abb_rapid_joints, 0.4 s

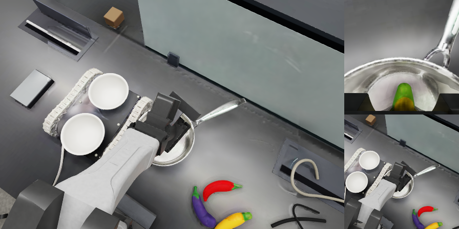R joints 9 89 36 -13 10 17, 274 29 27, 43 -10 -90, -19 -98 2, 29. Camera 162 -48 668, 28 16 -95, 54 -84 2
MoveAbsJ [9.1,88.9,36.3,-12.6,9.6,17.5], vmax, fine, tool0;
g_MoveTo 28.7;

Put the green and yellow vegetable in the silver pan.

MoveAbsJ [8.9,89.0,36.8,-13.2,9.0,17.4], vmax, fine, tool0;
g_MoveTo 50.0;
